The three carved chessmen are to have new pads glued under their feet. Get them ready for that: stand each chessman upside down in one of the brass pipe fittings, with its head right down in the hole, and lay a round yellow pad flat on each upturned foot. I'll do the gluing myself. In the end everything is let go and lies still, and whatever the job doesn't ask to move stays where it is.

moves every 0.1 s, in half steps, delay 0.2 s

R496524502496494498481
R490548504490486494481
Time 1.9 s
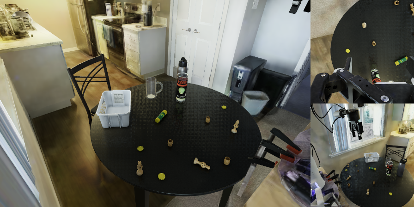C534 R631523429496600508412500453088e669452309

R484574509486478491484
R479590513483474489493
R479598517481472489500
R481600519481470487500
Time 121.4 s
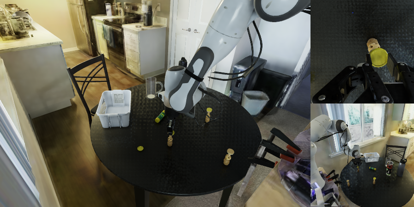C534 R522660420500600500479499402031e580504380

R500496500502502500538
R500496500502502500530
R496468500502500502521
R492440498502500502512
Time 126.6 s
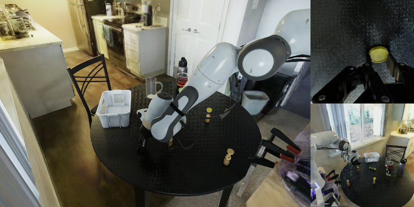C534 R480681412465594502494500400031e579544377

R512442497500498498490
R540420490498488498490
R567402483498478496490
R593404480498472494490
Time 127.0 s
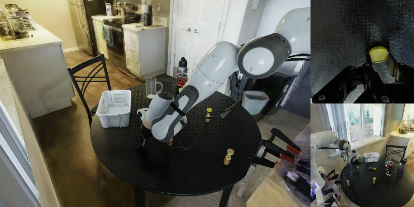C534 R480679412464593503495501400031e579541379

R611412475498470492490
R619420471498470492490
R595440472498478492490
R595442470498478494490
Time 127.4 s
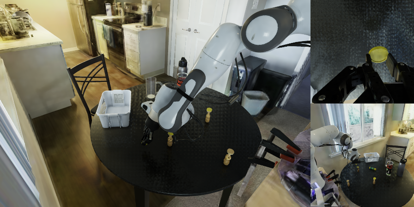C534 R488668411463593498508501400031e582527386

R595440472498476494490
R603436471500472494490
R587446480500478494490
R591444482500478494490
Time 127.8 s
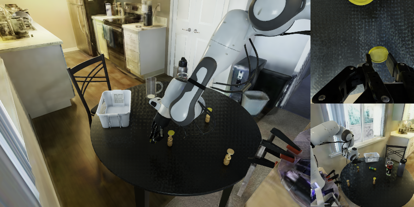C534 R499662408464593493520501402031e588516393

R595444480500476496490
R605440477500472496490
R589450484500478496490
R595452484500478494490
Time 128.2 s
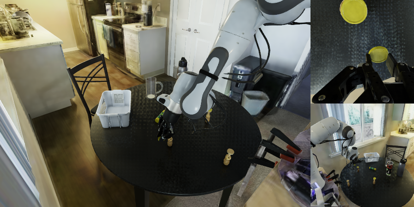C534 R509656405465593489532501405031e594508398

R599454482502476494490
R607452477502472494490
R591458482500478494490
R597460484500476494490
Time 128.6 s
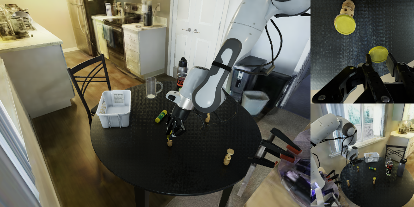C534 R519651403467593485544501410031e603501403

R603464483500474494490
R615466481502470492490
R599472484500476490490
R603474483500476490490
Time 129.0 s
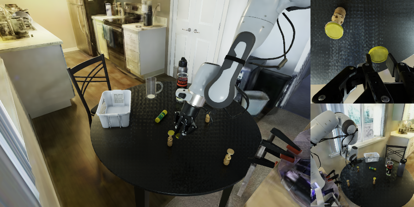C534 R530647400468593481556502417031e611496406

R607476481500472490490
R617476479502468490490
R599480486502476490490
R603484485502476490490
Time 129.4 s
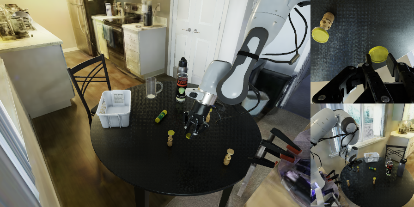C534 R541645398470593477566503425031e619493408

R607488483500472490490
R617490481500468490490
R599490486500476490490
R604492487502476490490
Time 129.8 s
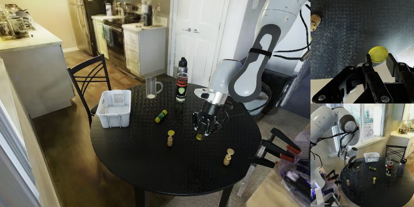C534 R552644396473593474575503434031e626490410

R607494485502472490490
R617496483501468488490
R604496489501476488490
R608504491503476488490
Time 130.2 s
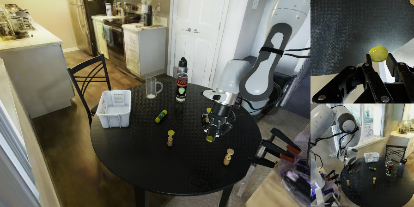C534 R564644392477593470585504447031e634489411

R614510491503474488490
R618516489503472488490
R598510494501478488490
R580520497502484490490
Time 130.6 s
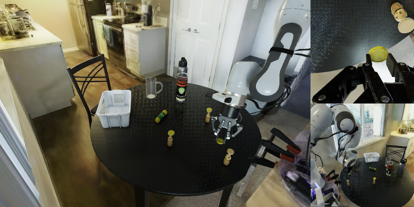C534 R574645390481593468590504457031e638488411

R564528501502490490490
R556536500502492490490
R544536500502494490490
R530538501502496492490
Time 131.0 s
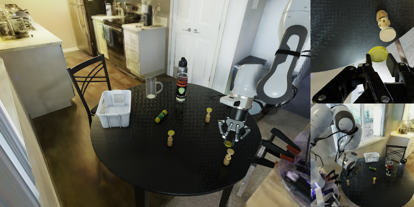C534 R583648389484593467594504466031e640488412

R520536505502498494490
R516536507502500494490
R516536509502500494490
R516530509502502494490
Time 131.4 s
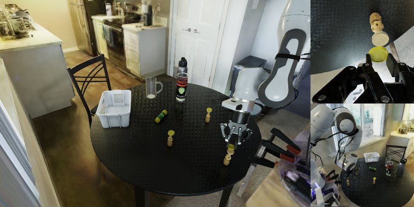C534 R587652388487593466595502469031e639490413

R516530509502502494490
R516530509504502494490
R516526509504500494490
R516522509504500494490
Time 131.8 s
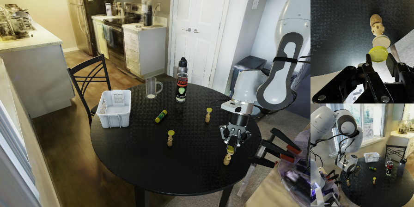C534 R587654388487593466595502469031e638493414

R516516509502502494490
R517514511502502494490
R519512511502502494490
R518512509502502494490
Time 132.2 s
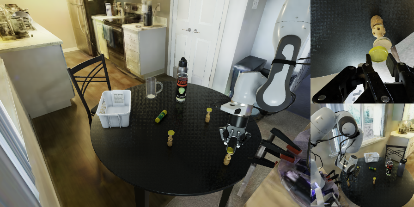C534 R587656388487593466595502469031e636495414

R516510507502502494490
R510506504
R504502502
R500500500
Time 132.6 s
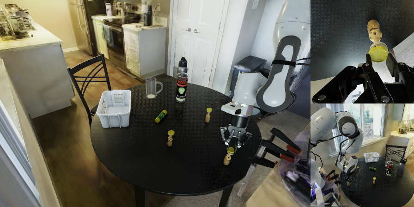C534 R589657389488594467595501469031e636495414

hold
hold
hold
R500498500500500500539
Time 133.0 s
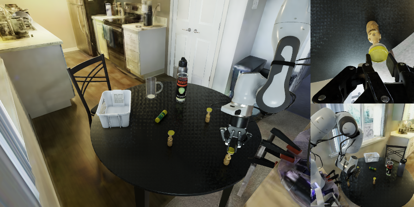C534 R589658389489594467595500469031e635495414

R500498500500500500539
R500496500500500500539
R500496500500500500530
R500464500500500500521
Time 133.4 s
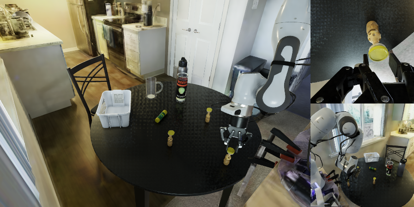C534 R589658389489594467595500469039e635495414

R500432500500500500512
R500394500
R510364498
R520370497
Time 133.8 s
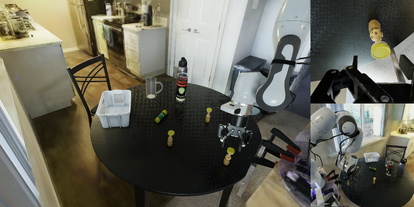C534 R587655389488594467595501468069e636492413

R530386495
R532424491500498494500
R528454489498498494500
R521474487498496496500
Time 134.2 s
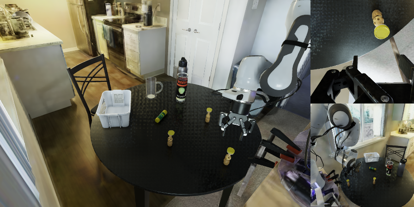C534 R586639390487594468594502467069e645481408

R518484489498496496500
R514488491
R514488493
R512488497
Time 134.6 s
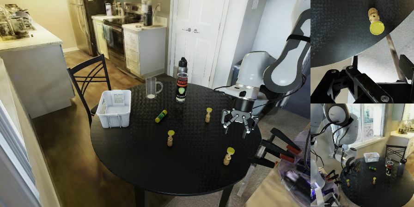C534 R587636389488594468594501467069e647477405

R510490500
R506494502
R504498500
hold
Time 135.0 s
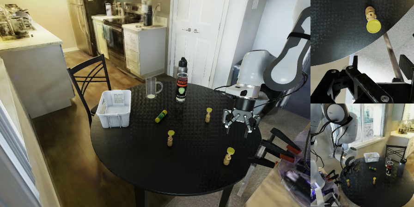C534 R589635389489594468595500468069e648475404

hold
hold
hold
hold
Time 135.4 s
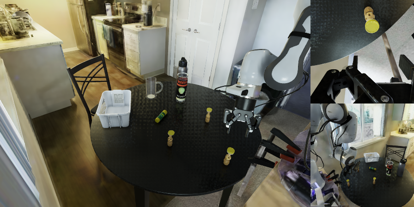C534 R589635389490594468595500469069e648474404

hold
hold
hold
hold
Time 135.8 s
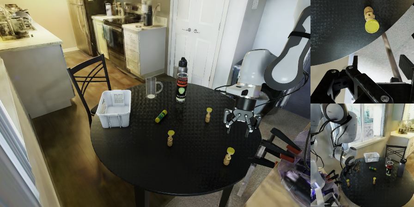C534 R589635389490594468595500469069e648474404

hold
hold
hold
hold
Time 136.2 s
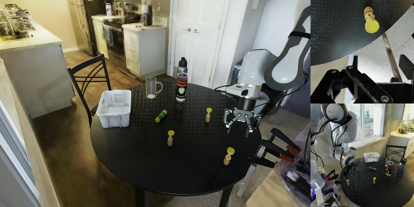C534 R589635389490594468595500469069e648474404

hold
hold
hold
hold
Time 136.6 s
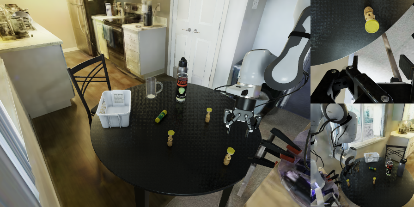C534 R589635389490594468595500469069e648474404

done
